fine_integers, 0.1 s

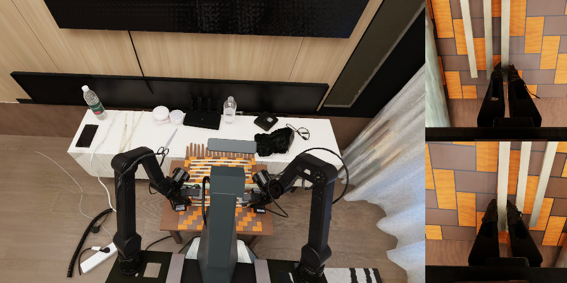R 207 -132 29, -3 37 -93, 100 9 1, 7. L 194 144 31, 2 -39 -92, -100 -2 -1, 7. Camera -147 26 1049, 56 3 -83, 6 -100 1
20718,-13219,2914,-19175,-20924,-3783,689,19434,14387,3144,20274,-19863,4184,676

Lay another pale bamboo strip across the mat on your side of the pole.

20544,-13203,2686,-19131,-20894,-3739,0,19428,14368,2849,20232,-19860,4147,0
